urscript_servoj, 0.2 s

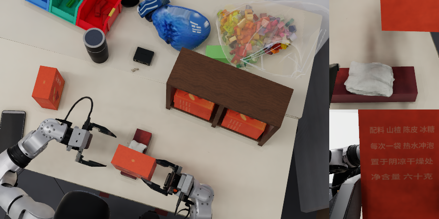R joints -9 -41 -4 -16 62 5 69, 215 -82 211, 7 93 37, 100 -8 3, 49. L joints -38 64 -20 -17 -49 23 -63, 242 50 152, 2 -93 -36, -100 1 -8, 81. Camera 42 -174 1392, 28 8 -96, 30 -95 0
servoj([-0.1655, -0.7079, -0.0744, -0.2764, 1.0852, 0.0950, 1.2075]) # right
rq_move(101) # right
servoj([-0.6714, 1.1087, -0.3413, -0.2961, -0.8489, 0.3980, -1.1082]) # left
rq_move(3) # left

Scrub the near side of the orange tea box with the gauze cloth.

servoj([-0.1571, -0.6480, -0.0877, -0.2214, 1.1320, 0.0647, 1.2254]) # right
rq_move(232) # right
servoj([-0.8152, 1.0331, -0.4912, -0.2168, -0.7331, 0.5048, -1.0958]) # left
rq_move(1) # left
